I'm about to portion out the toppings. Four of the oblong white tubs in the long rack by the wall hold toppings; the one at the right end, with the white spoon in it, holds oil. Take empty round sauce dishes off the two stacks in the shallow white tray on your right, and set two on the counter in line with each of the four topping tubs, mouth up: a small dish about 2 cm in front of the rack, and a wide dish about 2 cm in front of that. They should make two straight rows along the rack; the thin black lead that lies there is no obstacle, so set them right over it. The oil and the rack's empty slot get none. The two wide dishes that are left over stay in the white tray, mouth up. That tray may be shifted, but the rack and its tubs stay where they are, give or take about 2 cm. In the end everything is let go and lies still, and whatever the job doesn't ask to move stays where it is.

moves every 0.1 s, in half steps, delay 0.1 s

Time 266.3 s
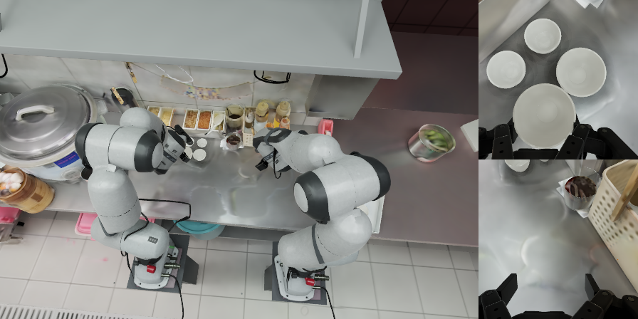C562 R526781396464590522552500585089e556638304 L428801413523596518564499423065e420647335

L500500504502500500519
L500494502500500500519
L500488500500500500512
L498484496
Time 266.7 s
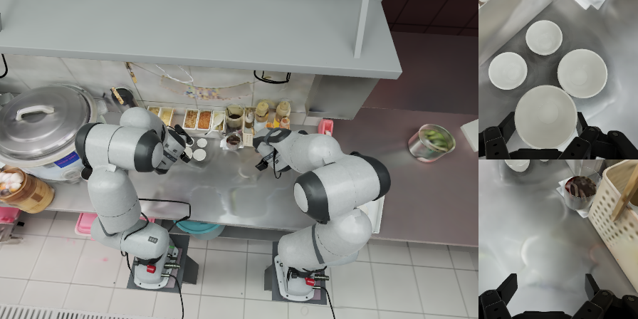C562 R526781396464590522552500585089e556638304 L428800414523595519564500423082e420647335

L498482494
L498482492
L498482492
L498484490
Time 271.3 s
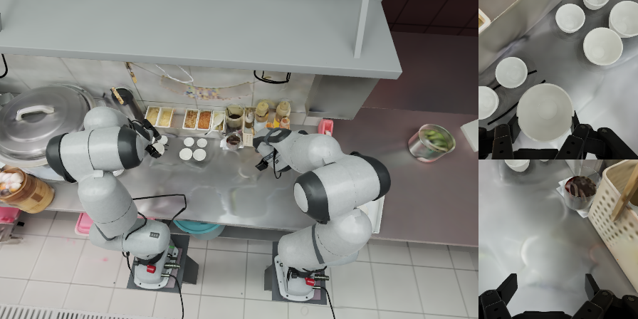C562 R526781396464590522552500585089e556638304 L393793414523596518564499424065e408644330

L501538516
L501530516
L497526514
L495524514
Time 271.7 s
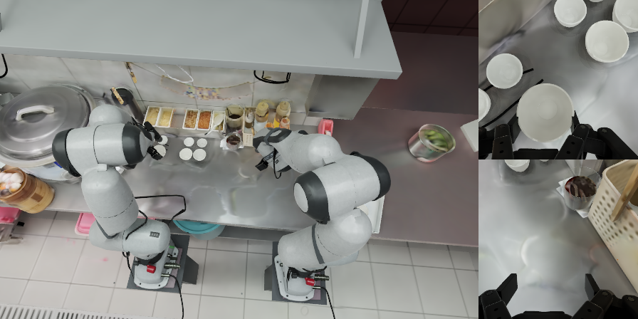C562 R526781396464590522552500585089e556638304 L393798414524596516564497423065e409646335

L495520514
L495516514506498502490
L495514514506498502490
L497510512
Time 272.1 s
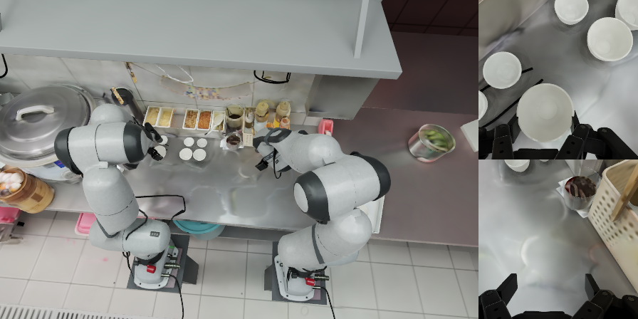C562 R526781396464590522552500585089e556638304 L393800414524596516564497423065e409647337

L497508512
L495506512
L495506512
L496506508504500502519
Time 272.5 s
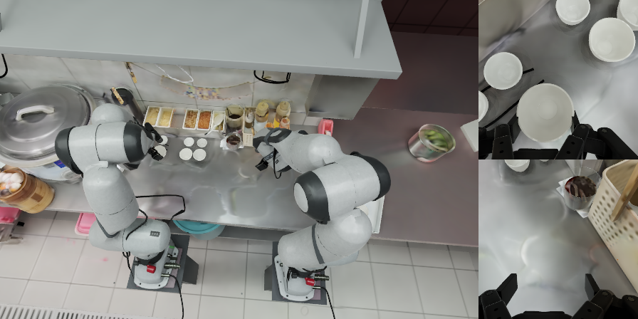C562 R526781396464590522552500585089e556638304 L393800415524595518564498423065e408648337

L498504506502500502519
L498496502500500502519
L500488500500500502512
L500484498
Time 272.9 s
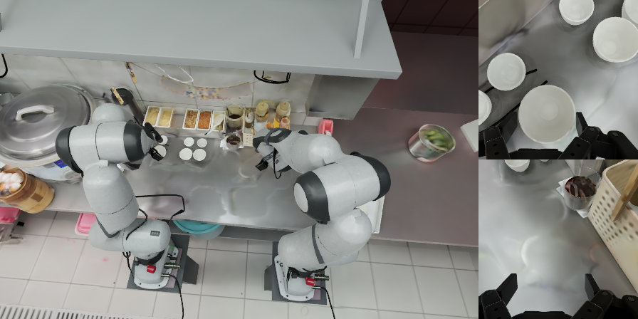C562 R526781396464590522552500585089e556638304 L392800416523595519564500423082e408648338

L502482494
L502482492
L504484492
L504484490
L504484490
L504484490
L504484490
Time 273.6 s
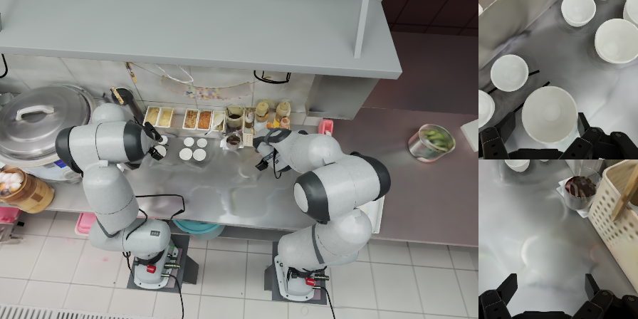C562 R526781396464590522552500585089e556638304 L392800417523595520564501423083e408648338

L503486488
L503490486
L503496486
L504498490
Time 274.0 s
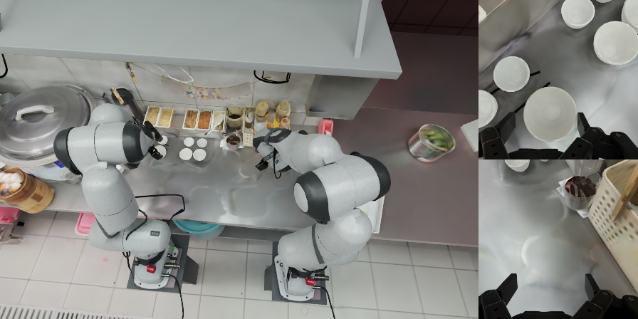C562 R526781396464590522552500585089e556638304 L392798417522596519564501423083e408647336

L502500494
hold
hold
hold
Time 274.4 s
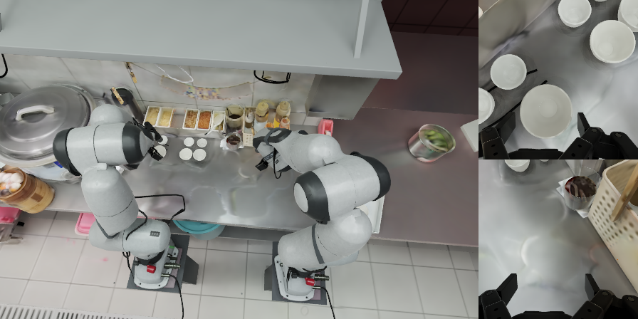C562 R526781396464590522552500585089e556638304 L393798415522596519564500423083e408646336

hold
L500502502500500498460
L500502502500500498460
L500500504500500498460
L500500504500500500460
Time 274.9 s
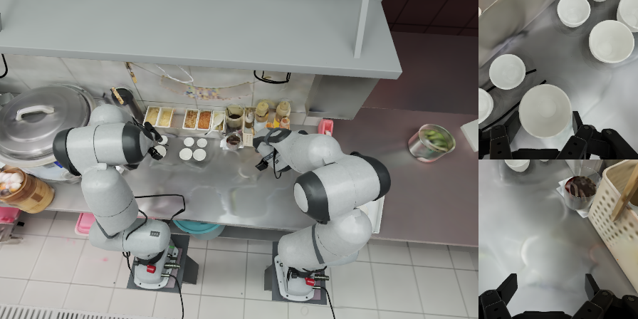C562 R526781396464590522552500585089e556638304 L393798415523596519564500423068e408646336

L498498504500500500460
L498494504500500500460
L498476504500500500460
L500460504
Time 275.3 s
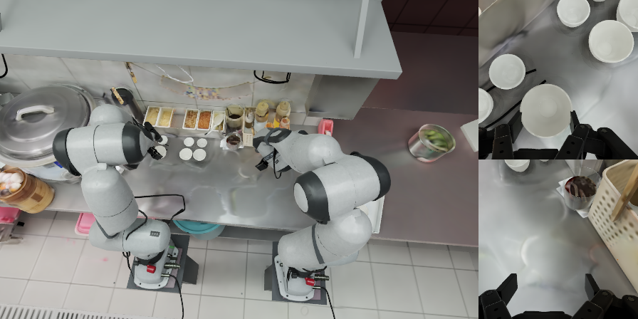C562 R526781396464590522552500585089e556638304 L393798415523596518564500423064e408646335

L492438506
L484422505
L458442502
L434468499
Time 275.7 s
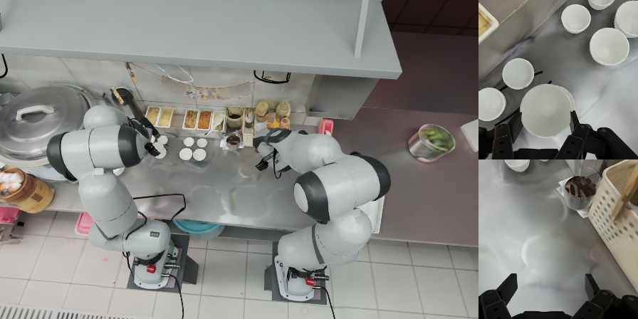C562 R526781396464590522552500585089e556638304 L390790417522596518564500423064e407644331

L420494500
L422518503
L426534509
L447552514
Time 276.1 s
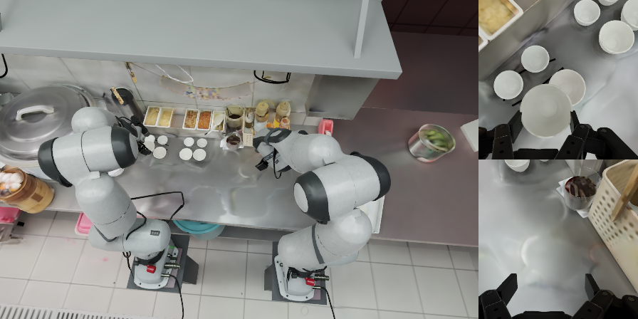C562 R526781396464590522552500585089e556638304 L380787415523595519566499425064e405643329

L463564518
L481566519
L493564520
L495554522
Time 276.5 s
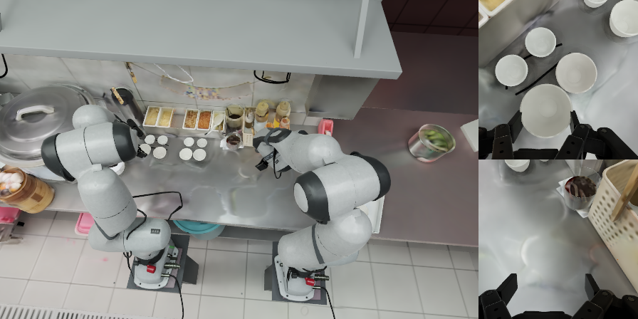C562 R526781396464590522552500585089e556638304 L375794415523596517565498424064e403646334

L495546522
L491534522
L491526520
L491520518506500502490
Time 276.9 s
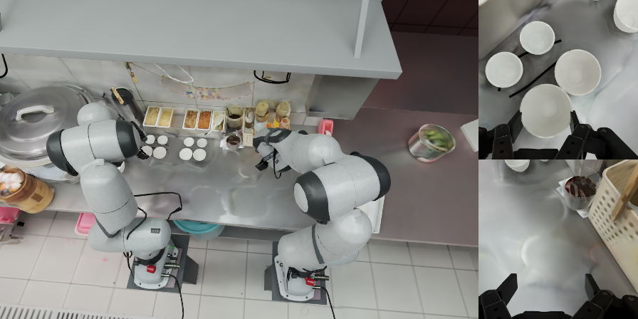C562 R526781396464590522552500585089e556638304 L375798415524596516564497423064e403649338

L491516518506500502490
L491514516506500504490
L491514516
L493514514504500502519
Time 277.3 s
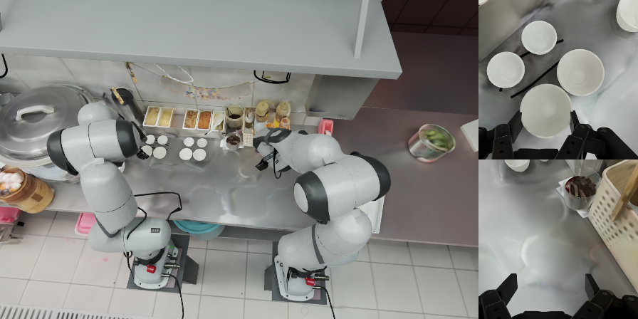C562 R526781396464590522552500585089e556638304 L375799416524596518564498424064e402649339

L496510510502500502519
L494498504500500500519
L494484498500500500513
L490444490
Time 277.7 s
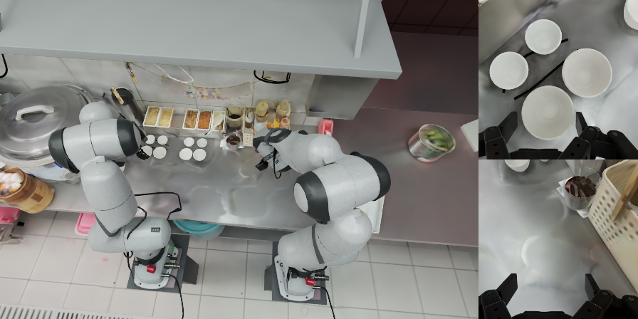C562 R526781396464590522552500585089e556638304 L374801418523596519564500423081e402650340

L485408483
L489370478498500498505
L501346474498500496505
L513362469
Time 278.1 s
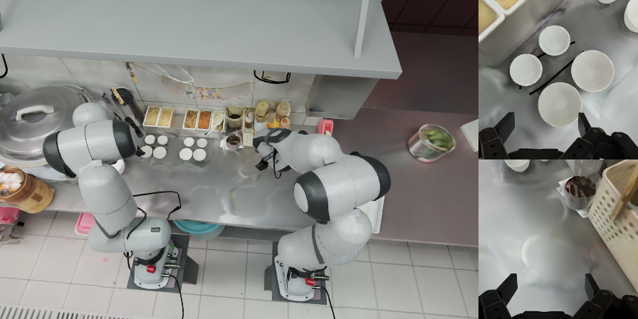C562 R526781396464590522552500585089e556638304 L370791420521596520564502423087e401647335

L522388463496498496500
L526432459494498496500
L524462459494498496500
L520482461492498496500
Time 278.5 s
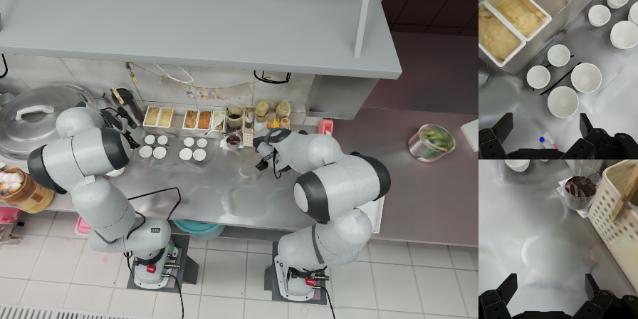C562 R526781396464590522552500585089e556638304 L369775420522595522564503423088e402641324

L516492463492498498500
L517492467492498498500
L515492469494498498500
L515492469494498498500
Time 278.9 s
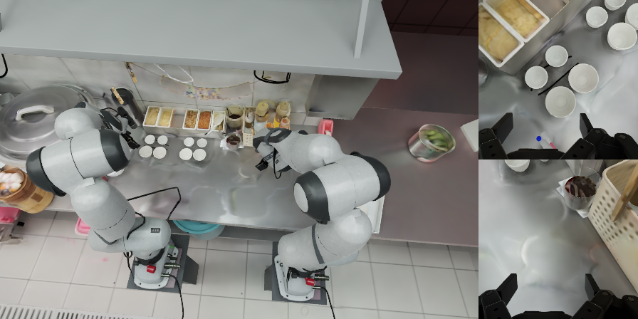C562 R526781396464590522552500585089e556638304 L370775419522595521564502423088e402640322

L513490469494498498500
L513490473
L511490481
L506492490
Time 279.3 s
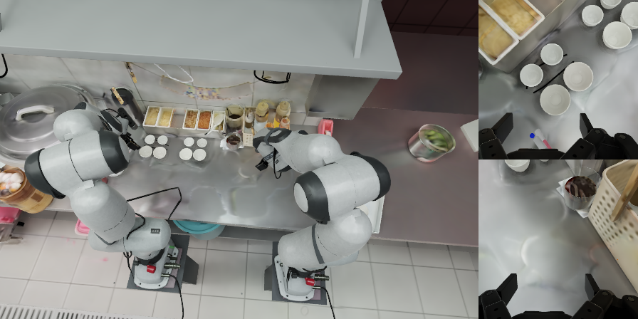C562 R526781396464590522552500585089e556638304 L371774416522596519564500423088e402640321

L502498496
hold
L498504502
L498504504
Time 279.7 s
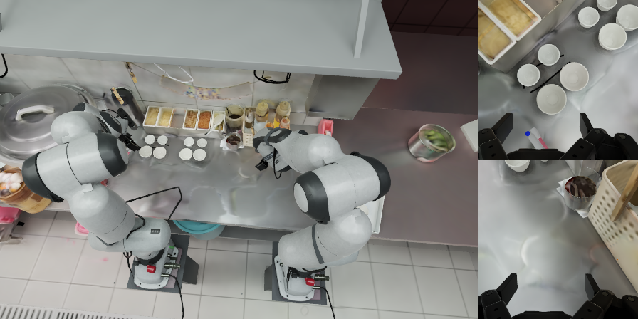C562 R526781396464590522552500585089e556638304 L372773415523595519565500424088e402639319

L498504504
L498504504
L498504504
L498504504
L498504504
L498504504
L496504504
L496502504
L496502504
L496500506
L498500506
L498500504
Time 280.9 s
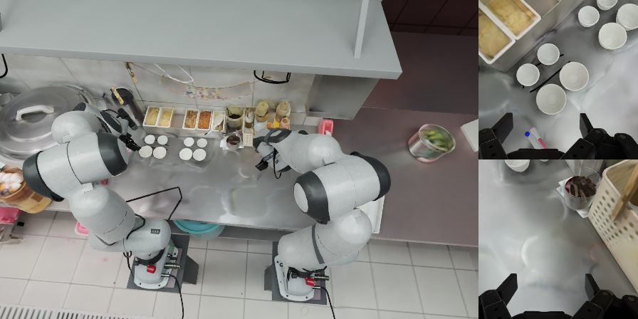C562 R526781396464590522552500585089e556638304 L372774415523596519565500424088e402639319

hold
hold
hold
hold
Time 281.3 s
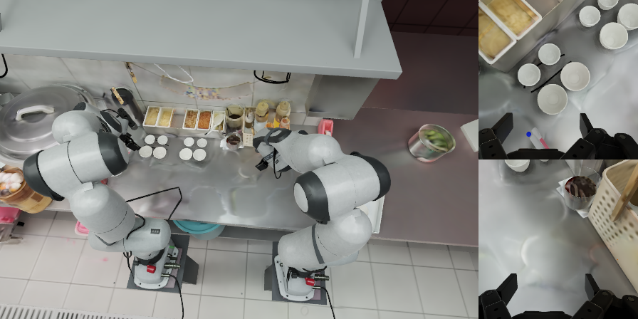C562 R526781396464590522552500585089e556638304 L372774415523596519565500424088e402639319

done
